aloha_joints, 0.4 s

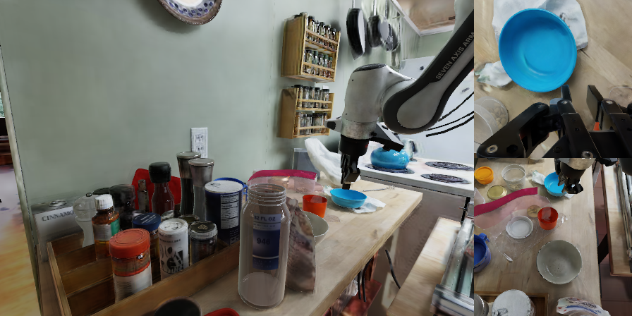R joints -17 -24 37 -170 -7 156 -13, 349 45 101, 17 -25 -95, -56 77 -30, 23. Camera 64 763 315, 73 -65 -20, -67 -75 2
[-0.305, -0.423, 0.645, -2.960, -0.117, 2.719, -0.218, 0.27]

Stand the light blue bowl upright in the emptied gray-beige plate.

[-0.381, -0.438, 0.758, -2.988, -0.139, 2.735, -0.070, 0.27]
